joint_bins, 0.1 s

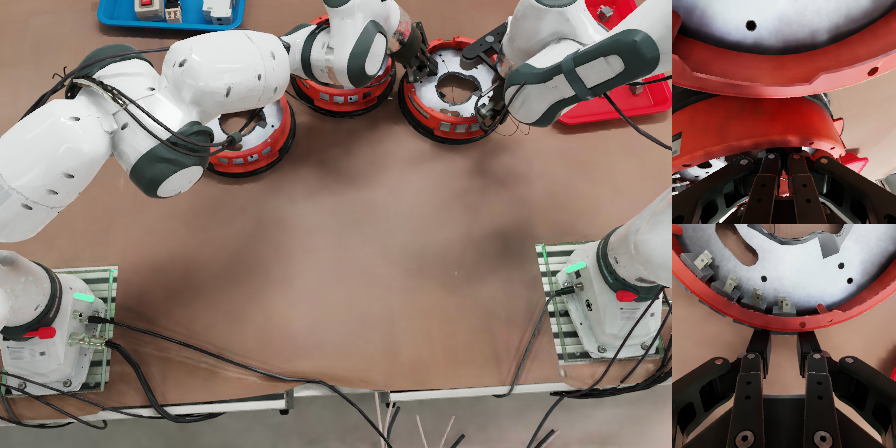R joints 39 -6 -11 -162 -6 155 0, 322 -348 65, 0 0 -100, 54 -84 0, 24. L joints -62 64 8 -63 -41 155 -107, 470 -240 50, 13 -55 -83, 96 -13 24, 0. Camera -249 8 1085, 34 -2 -94, -7 -100 0

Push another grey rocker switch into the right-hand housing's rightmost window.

128 127 128 129 128 124 128 114 128 128 128 128 128 128 128 0
